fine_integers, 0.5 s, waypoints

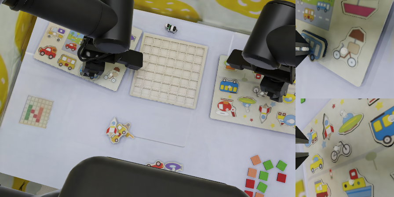R 374 -326 79, -16 -53 -83, 95 -30 1, 15. L 304 263 37, -22 39 -89, -96 -24 13, 6. Camera 149 20 821, 15 4 -99, 26 -97 0
37407,-32561,7894,21917,16028,-6536,1548,30413,26338,3713,-22607,18156,6351,640

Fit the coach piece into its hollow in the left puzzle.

37405,-32559,7894,21928,16024,-6540,1682,30619,26453,3144,-22223,17562,5898,0
